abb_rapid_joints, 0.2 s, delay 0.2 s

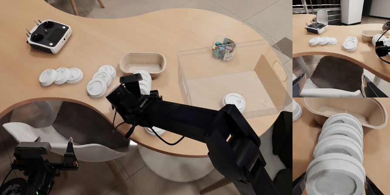R joints 50 135 103 -19 40 28, 455 61 39, 78 -6 -63, 4 -99 14, 82. L joints -5 2 0 -5 -4 3, 246 294 124, 98 -1 -17, -2 -100 -5, 88. Camera 2 2 699, 56 4 -83, 1 -100 -5
T_ROB_R: MoveAbsJ [50.1,134.6,103.0,-19.3,40.1,27.7], vmax, fine, tool0;
T_ROB_R: g_MoveTo 81.6;
T_ROB_L: MoveAbsJ [-5.5,2.0,0.5,-5.4,-4.1,2.8], vmax, fine, tool0;
T_ROB_L: g_MoveTo 87.8;

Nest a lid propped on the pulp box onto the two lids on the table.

T_ROB_R: MoveAbsJ [49.9,130.0,109.4,-41.3,31.2,34.6], vmax, fine, tool0;
T_ROB_R: g_MoveTo 66.2;
